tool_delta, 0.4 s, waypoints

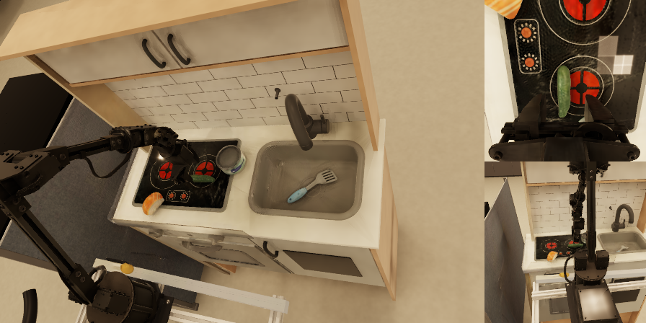R -406 639 411, -1 100 1, 23 -1 97, 42. Camera 767, -34 80 50, 92 40 0

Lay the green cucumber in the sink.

R498499542500500499501
